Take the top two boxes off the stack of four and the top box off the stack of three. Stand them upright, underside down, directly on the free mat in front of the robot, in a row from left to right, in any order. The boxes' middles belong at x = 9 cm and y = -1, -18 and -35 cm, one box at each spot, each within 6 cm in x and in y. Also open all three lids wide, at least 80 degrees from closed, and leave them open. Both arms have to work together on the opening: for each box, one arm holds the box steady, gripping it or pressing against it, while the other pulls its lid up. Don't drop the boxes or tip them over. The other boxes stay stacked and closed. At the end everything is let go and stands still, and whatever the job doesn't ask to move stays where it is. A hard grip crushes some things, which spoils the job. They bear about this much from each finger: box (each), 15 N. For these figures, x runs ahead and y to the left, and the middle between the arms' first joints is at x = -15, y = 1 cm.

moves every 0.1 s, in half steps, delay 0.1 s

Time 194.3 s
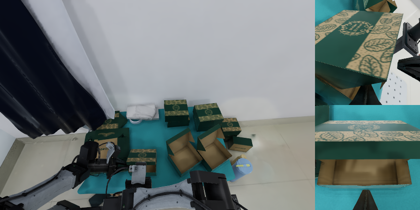C552 R477686296501568573600499499000 L463686304590543511535445424000

R500510500 L504528482483494504500
L498532482488496503500
L498536482490498503500
L496542479488498503500
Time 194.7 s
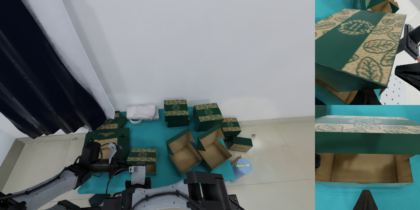C552 R477687296502568573600497499000 L463687305589543512537443426000

L496542479490500503500
L496540479490500503500
L496534479490500503500
L496534479492500503500
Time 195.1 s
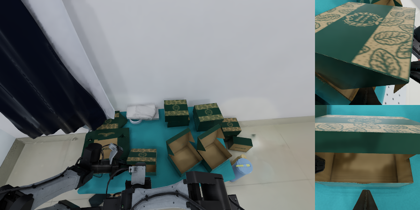C552 R477688296502568573600497499000 L463690305589544511537443427000

L498534480492500503500
L497532477492500503500
L497526477492500503500
L497522477492500501500
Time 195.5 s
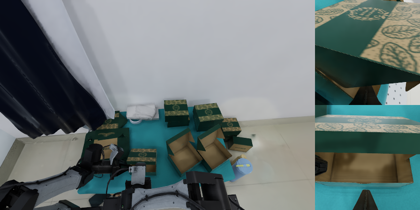C552 R477688296502568573600497499000 L463692305589544512538443427000

L498520480492500501500
L499520478490500503500
L497520477490500503500
L496518479492500503500
